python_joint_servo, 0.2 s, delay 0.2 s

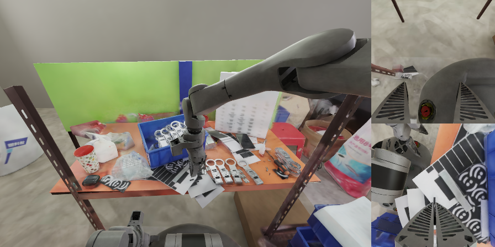R joints 34 -10 -123 -85 47 -42 50, 353 -5 43, 0 0 -100, 96 29 0, 1. L joints 95 -1 1 -114 1 65 0, 215 224 -228, 41 0 -91, 0 -100 0, 119. Base. Camera -122 24 588, 86 1 -50, 0 -100 -1
right.servo_j([0.585, -0.178, -2.149, -1.491, 0.823, -0.731, 0.875])
right.gripper.move(0.001)
left.servo_j([1.656, -0.012, 0.009, -1.997, 0.013, 1.137, 0.003])
left.gripper.move(0.119)
base.move(0.000, 0.000, 0.000)

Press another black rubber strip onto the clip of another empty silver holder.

right.servo_j([0.580, -0.177, -2.151, -1.488, 0.822, -0.731, 0.873])
right.gripper.move(0.013)
